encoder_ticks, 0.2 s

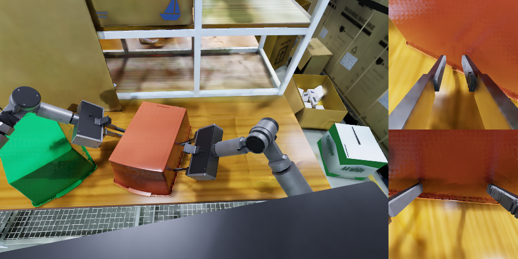R joints 122 -87 -117 -97 36 82 -35, 478 -19 72, 39 58 -71, 91 -37 19, 92. L joints -130 -73 127 -73 -73 74 61, 612 177 73, 6 -70 -71, -100 -7 -1, 23. Torso joints 654. Base. Head -10 52. Camera 143 -10 655, 60 -11 -79, -18 -98 0
3438,1055,718,945,2452,2977,1648,92,566,1216,3493,1223,1216,2894,2738,23,654,0,0,2048,1935,2639

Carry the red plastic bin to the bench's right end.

3440,1052,717,949,2449,2976,1649,92,566,1215,3494,1219,1224,2892,2733,22,654,0,0,2048,1935,2638
